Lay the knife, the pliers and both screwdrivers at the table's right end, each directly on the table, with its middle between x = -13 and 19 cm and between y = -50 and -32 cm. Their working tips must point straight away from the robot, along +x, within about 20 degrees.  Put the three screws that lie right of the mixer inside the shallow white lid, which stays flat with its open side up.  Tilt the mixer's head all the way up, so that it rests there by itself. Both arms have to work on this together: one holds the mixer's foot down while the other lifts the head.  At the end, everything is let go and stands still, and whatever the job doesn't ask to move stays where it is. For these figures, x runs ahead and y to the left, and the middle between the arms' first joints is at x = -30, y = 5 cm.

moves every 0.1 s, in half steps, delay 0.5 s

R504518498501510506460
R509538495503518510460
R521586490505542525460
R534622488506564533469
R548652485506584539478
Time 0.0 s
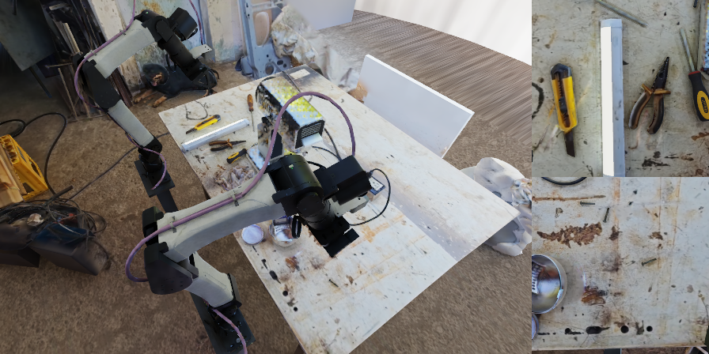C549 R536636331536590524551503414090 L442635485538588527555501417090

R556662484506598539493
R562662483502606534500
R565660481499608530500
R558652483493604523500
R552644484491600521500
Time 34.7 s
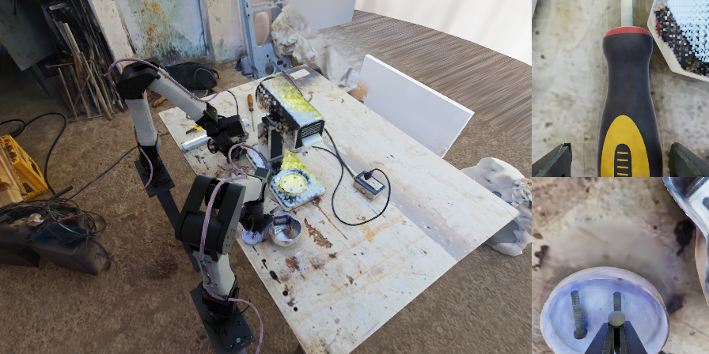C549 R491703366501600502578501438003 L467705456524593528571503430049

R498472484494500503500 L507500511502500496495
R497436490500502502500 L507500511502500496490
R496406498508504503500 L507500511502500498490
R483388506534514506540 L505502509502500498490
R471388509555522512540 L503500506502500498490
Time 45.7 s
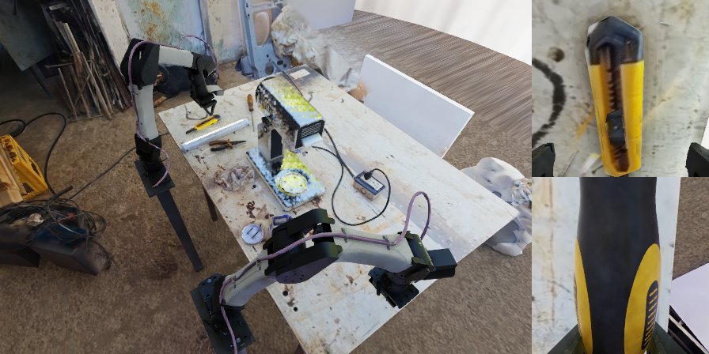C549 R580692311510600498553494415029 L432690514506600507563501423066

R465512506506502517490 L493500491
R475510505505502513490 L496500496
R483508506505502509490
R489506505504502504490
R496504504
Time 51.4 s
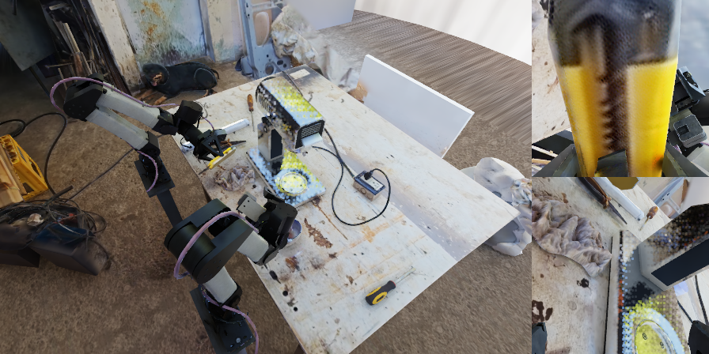C549 R489677388464519591552423537073 L462676419571530437537407498038

R494474503516496488500 L506414481492514463490
R495476505513498489500 L504436486495510471490
R495478505511498491500 L503450490497508477490
R495478505511498491500 L503456490498508480490
R498480504511500493500 L503460492500506480490
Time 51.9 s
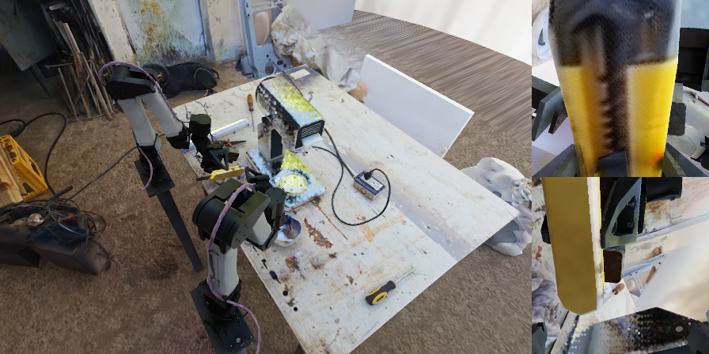C549 R482668396449504586528406520073 L466671403556510418535407513038

R498486502507500495500 L503466492500506482490
R500490502 L499474494499504488490
R500494502 L498484496501502492490
R500494500 L500492498
L500496500
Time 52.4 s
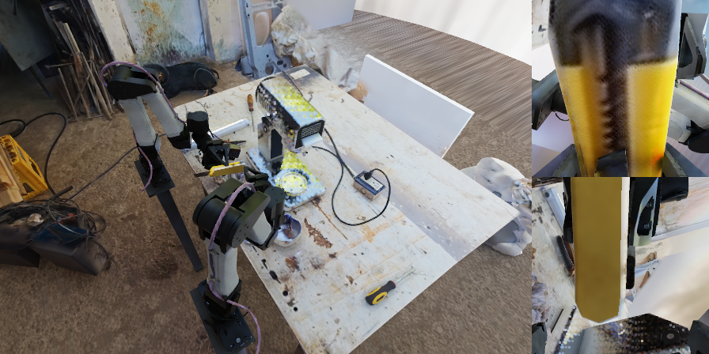C549 R482667396448502585525405518073 L467667403555505416530406514038

hold
R502504500
R500506500
R500504500
L502504502
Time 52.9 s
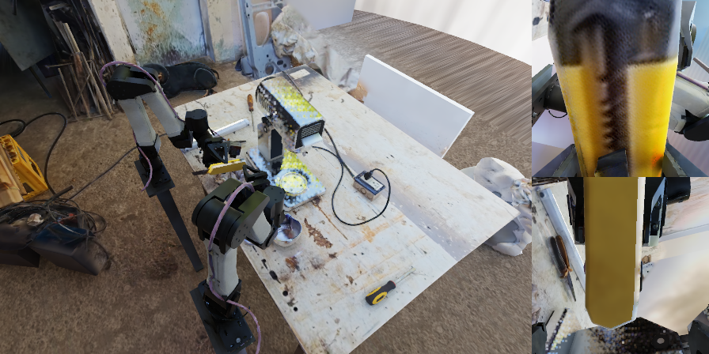C549 R481665396447501585522404515073 L467663402553501415524404514038

L502504502
hold
hold
hold
hold
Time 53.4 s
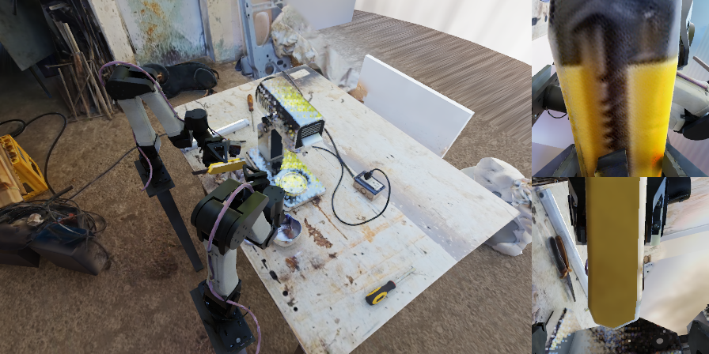C549 R481665396447501585523404516073 L467663402553501415524404513038

hold
R495500509
R490500517
R480500536
R478504550
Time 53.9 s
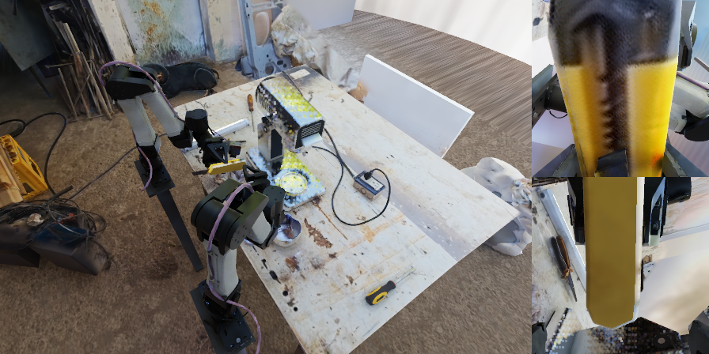C549 R481665396447501585523404516073 L467663402553502415524404513038

R479508556
R486516555496508504500
R490518547496508504500
R493516543496508504500
R498514532496508504500
R503514525496508504500
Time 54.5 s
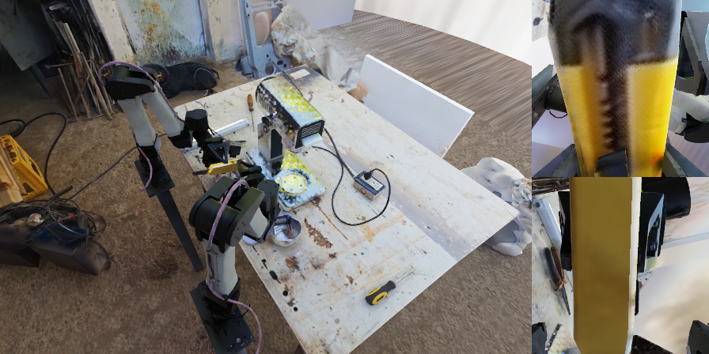C549 R475663402444500583521403514073 L467663402553502415524404513038

R506514515496506504500
R509516511494506503500
R507514509496504504460
R507514509496504504460
R505512507496504502460
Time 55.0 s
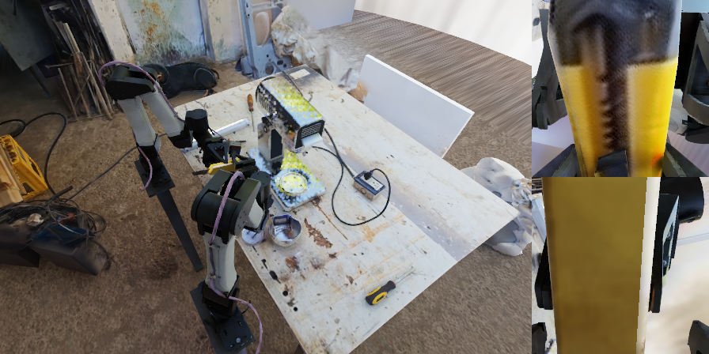C549 R472663408445500584521403514073 L467663402553502415524404513038

R505504507500502500460 L498506498
R505504507500502500460 L498506498
R505504507500502500460 L498506500
R504502504 L496504498498502502529
R504502502 L496504498498502502529
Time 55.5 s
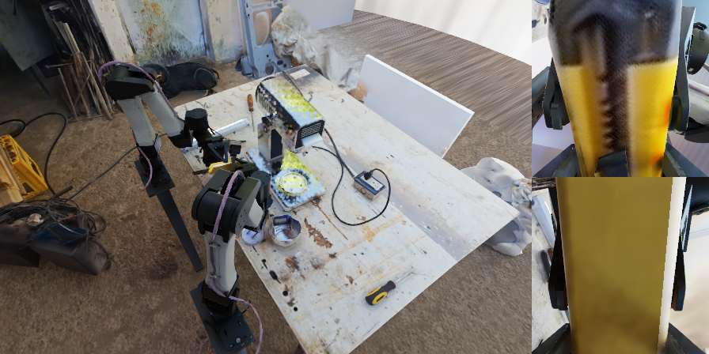C549 R472665409446501584522404516041 L467663402553501415523403513038

R506502497 L494504499498502502526
R503498488 L493506505
R521496458496504504490 L483508526502498504500
R538496430491510507490 L472512547504496504500
R562494397475528521490 L469520575512484501476
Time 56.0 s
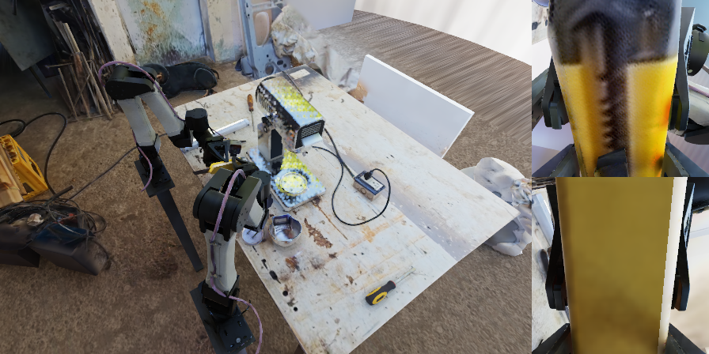C549 R473666410447501585523404516041 L467662402554501416523403513065

R574484380466542530490 L469528589520476500476
R572486380457552543490 L479542590534468504487
R570504385448560552490 L490556587541462509500
R569532391440564565490 L498572588554462520500
R567554389433568573490 L507582599563460528500
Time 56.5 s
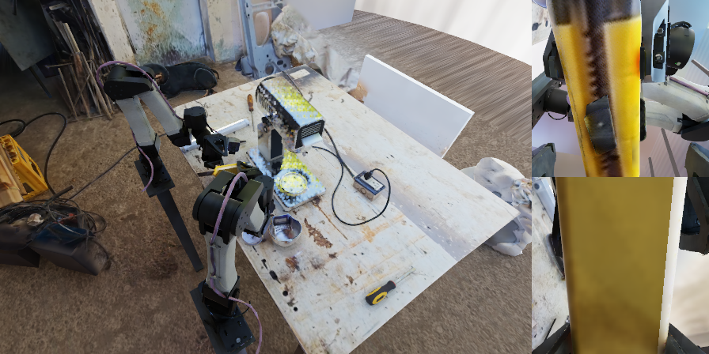C549 R480668403456506590528406520041 L465662408557502418522403513055

R572568382430574584490 L507588616580466538500
R575562376431580589490 L498598623593472549500
R580548364435586591490 L489604630605490565500
R575544356439592594490 L480610635610506577500
R568546349440594596490 L470610637608528589500
